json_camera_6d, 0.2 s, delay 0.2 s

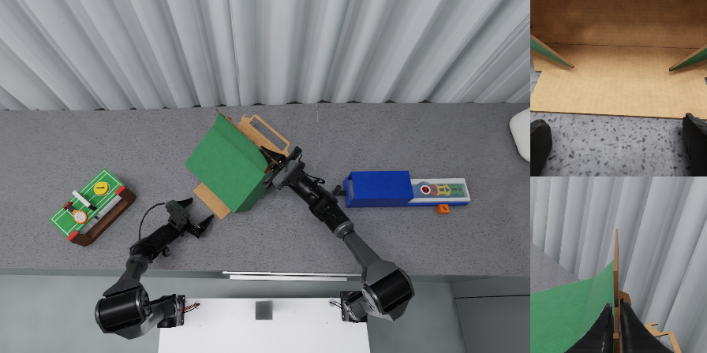R -3 -71 898, -71 -65 27, 68 -73 3, 2. L -223 114 1075, 56 -47 68, 77 60 -23, 90. Camera 1056, 0 -38 -92
{"right": {"position": [-0.003, -0.071, 0.898], "rotation": [-0.176, -0.207, -0.962, 0.677, -0.735, 0.034], "gripper": 0.002}, "left": {"position": [-0.223, 0.114, 1.075], "rotation": [0.303, -0.653, -0.694, 0.770, 0.596, -0.226], "gripper": 0.090}}

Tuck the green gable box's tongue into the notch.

{"right": {"position": [0.011, -0.081, 0.911], "rotation": [-0.131, -0.261, -0.956, 0.689, -0.718, 0.101], "gripper": 0.000}, "left": {"position": [-0.224, 0.112, 1.073], "rotation": [0.279, -0.661, -0.697, 0.784, 0.576, -0.231], "gripper": 0.090}}
